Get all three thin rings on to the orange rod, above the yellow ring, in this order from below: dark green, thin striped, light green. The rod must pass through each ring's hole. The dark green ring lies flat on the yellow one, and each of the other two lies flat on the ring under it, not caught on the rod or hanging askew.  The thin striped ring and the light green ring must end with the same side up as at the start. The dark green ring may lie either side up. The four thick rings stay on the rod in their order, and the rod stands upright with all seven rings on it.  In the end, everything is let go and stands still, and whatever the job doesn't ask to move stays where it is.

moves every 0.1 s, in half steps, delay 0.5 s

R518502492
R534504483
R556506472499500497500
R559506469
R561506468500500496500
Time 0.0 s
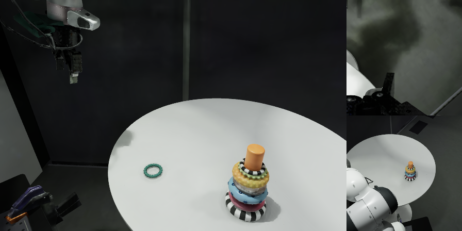C529 R411553414472596506432476569088e378452308

R561508468500500496500
R563508468
R561508470500500496500
R564506471
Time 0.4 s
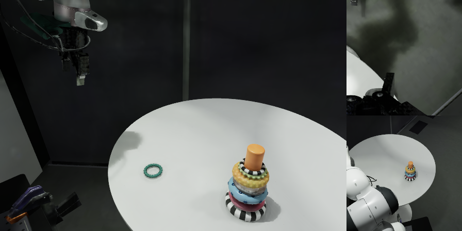C529 R419554410473596506432477569088e379452308

R563506470498498495500
R563506470
R561508470499500497500
R561506468499500497500
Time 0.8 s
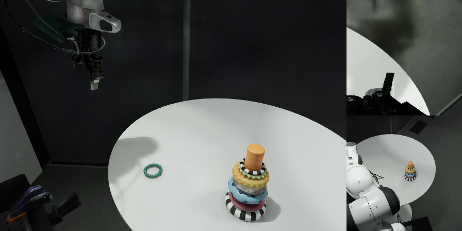C529 R432555404476597506431479570088e380452308

R563506468500500496500
R563506470500500496500
R563506470500500496500
R563506470
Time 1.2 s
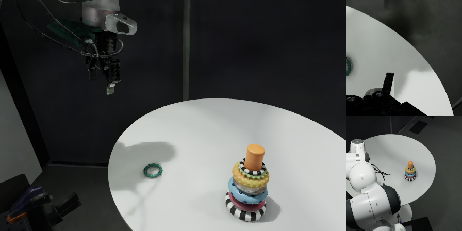C529 R445557397479598505431481569088e383452309

R564506471500500496500
R565506469
R563506468498500495500
R562506472
